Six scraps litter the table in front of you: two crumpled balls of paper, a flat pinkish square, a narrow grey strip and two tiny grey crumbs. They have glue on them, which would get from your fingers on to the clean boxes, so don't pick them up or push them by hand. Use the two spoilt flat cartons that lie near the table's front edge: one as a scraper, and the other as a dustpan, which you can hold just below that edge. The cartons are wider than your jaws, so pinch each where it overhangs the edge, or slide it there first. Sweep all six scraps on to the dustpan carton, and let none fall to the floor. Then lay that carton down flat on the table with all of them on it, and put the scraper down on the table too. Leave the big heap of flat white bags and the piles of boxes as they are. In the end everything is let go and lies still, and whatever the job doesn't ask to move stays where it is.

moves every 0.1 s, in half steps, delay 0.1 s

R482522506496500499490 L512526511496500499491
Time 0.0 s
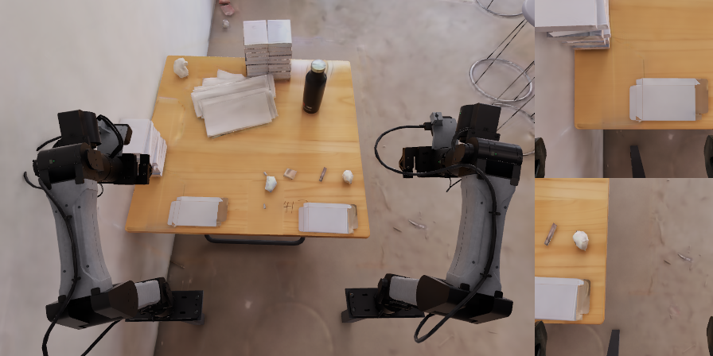C562 R589671349498587549600501502098 L414674346500589545600500500098

R467546511494502501490 L524550522494500501491
R456560515492504500495 L533570526490500500495
R470540508496508501500 L525552518492496500500
R472536508496512499500 L522554519490494500500
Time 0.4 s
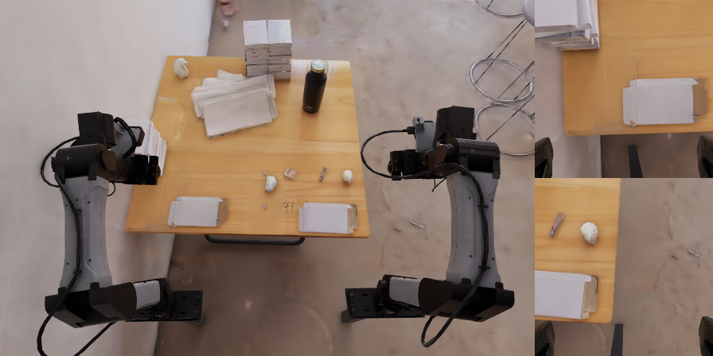C562 R582680350496590543600502505089 L418683350502591541600500497090

R469542511498512500500 L525558526492494500500
R458554513494510499500 L530574529488496499500
R474540508496512499500 L522558519490496500500
R473540512496512499500 L522556519489496502500
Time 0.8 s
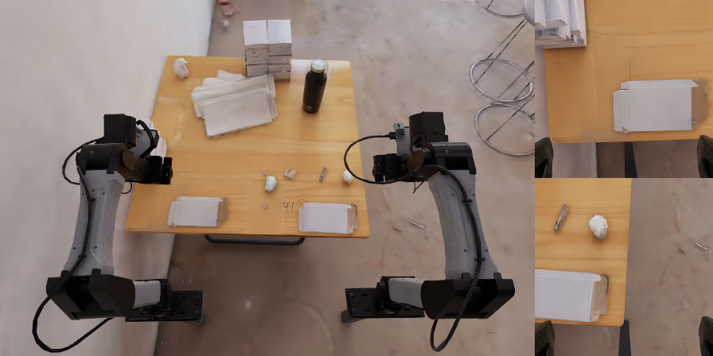C562 R575688352497592539600502504089 L423693354502593536600499497090

R467550517494512499500 L527558525491496502500
R459564517490510500500 L533572528489496502500
R472550514492510498500 L523558517490494500500
R472548514494512499500 L523556517490494500500
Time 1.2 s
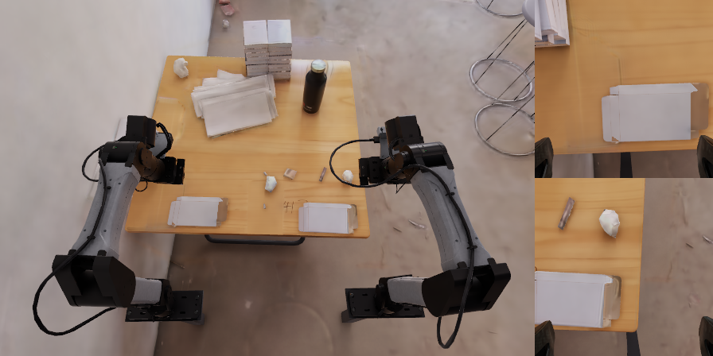C562 R569697354498594535600502503089 L428703358502595531600500496090

R465550517496510499500 L525560524492496500500
R457564517492510498500 L535574528489496502500
R471552512492510498500 L525562518489496502500
R470550514492510498500 L523558517491496502500
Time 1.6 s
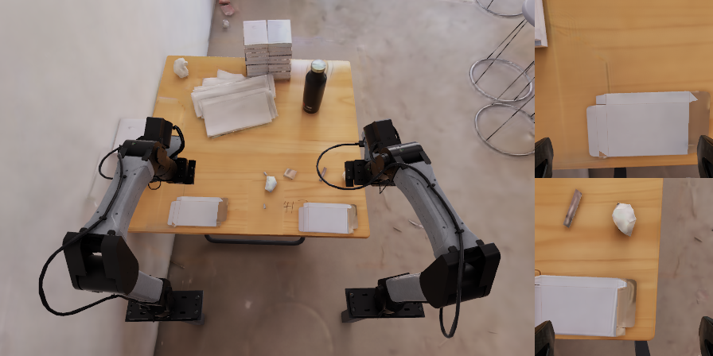C562 R562706356498595530600501501089 L433713362501596527600499496090

R465552517494510499500 L524560522491496502500
R455566519492510498500 L531576525489498502500
R469552511494510499500 L523560515489496502500
R471552512494510499500 L518560510492496500500
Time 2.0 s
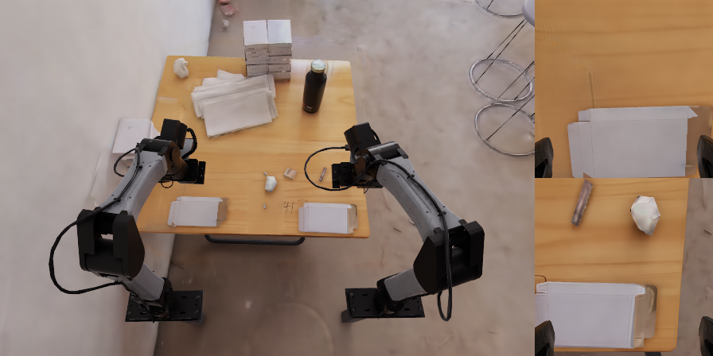C562 R556716358499597526600501500089 L437723366501598522600500496089

R467554517494510499500 L517562514496496501500
R459568517492508498500 L519578515493498503500
R462578514492508498500 L515590505489498502500
R471576510494508499500 L510586500493498503500
